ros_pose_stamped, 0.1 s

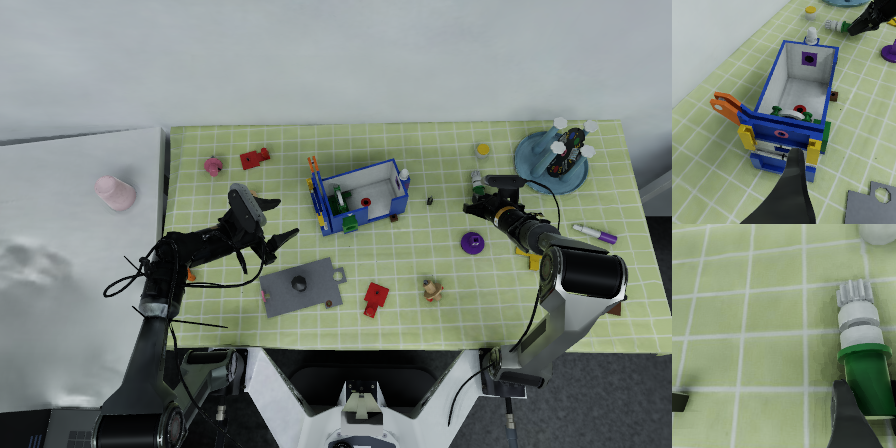R 399 -308 23, 65 15 -75, 4 -99 -16, 22. L 270 144 252, 46 -70 -54, -85 -52 -5, 64. Camera -4 -1 999, 33 5 -94, 0 -100 -6
right_pose: {position: {x: 0.3992, y: -0.3080, z: 0.0226}, orientation: {x: -0.935, y: 0.009, z: -0.346, w: 0.081}}
right_gripper: {position: 0.0220}
left_pose: {position: {x: 0.2701, y: 0.1441, z: 0.2525}, orientation: {x: 0.761, y: -0.440, z: 0.426, w: 0.215}}
left_gripper: {position: 0.0641}

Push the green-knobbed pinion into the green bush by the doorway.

right_pose: {position: {x: 0.3981, y: -0.3093, z: 0.0239}, orientation: {x: -0.935, y: 0.009, z: -0.346, w: 0.080}}
right_gripper: {position: 0.0099}
left_pose: {position: {x: 0.2701, y: 0.1438, z: 0.2525}, orientation: {x: 0.761, y: -0.439, z: 0.426, w: 0.215}}
left_gripper: {position: 0.0644}
